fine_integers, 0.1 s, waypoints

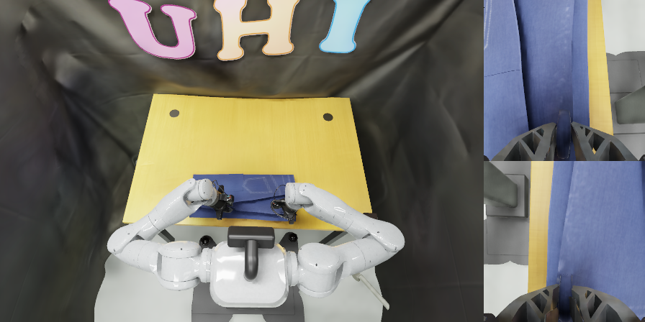R 270 -172 102, 3 7 -100, 100 4 3, 10. L 283 77 94, 3 -47 -88, -100 0 -4, 10. Camera -94 22 1266, 47 1 -88, 3 -100 1
26961,-17198,10200,-21576,-22431,-1103,951,28333,7737,9395,19529,-19755,5249,968

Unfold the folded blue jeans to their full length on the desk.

30443,-17268,17327,-21864,-22603,-1474,0,30806,7690,15737,19551,-19999,5852,0
